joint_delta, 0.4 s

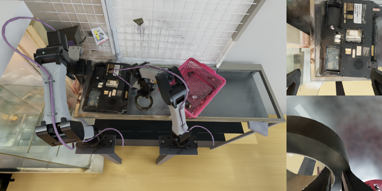R joints 34 118 80 -62 5 -25, 281 -59 28, -11 -17 -98, 86 -51 -1, 11. L joints 12 74 91 -80 6 11, 273 269 301, 46 -2 -89, -1 -100 1, 90. Camera -175 -19 896, 47 -1 -88, 1 -100 2

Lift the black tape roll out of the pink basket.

R504506501501508502489
